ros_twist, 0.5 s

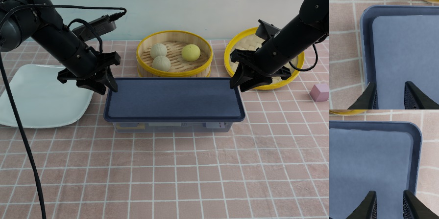R 488 -141 112, 19 43 -88, 7 -90 -42, 21. L 487 158 109, 17 -42 -89, -10 -91 41, 23. Camera 19 40 526, 69 -2 -73, -2 -100 0

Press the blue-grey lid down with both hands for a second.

right_twist: {linear: {x: 0.003, y: 0.001, z: -0.046}, angular: {x: 0.00, y: 0.00, z: -0.01}}
right_gripper: {position: 0.000}
left_twist: {linear: {x: 0.002, y: -0.002, z: -0.049}, angular: {x: 0.01, y: 0.00, z: 0.01}}
left_gripper: {position: 0.000}
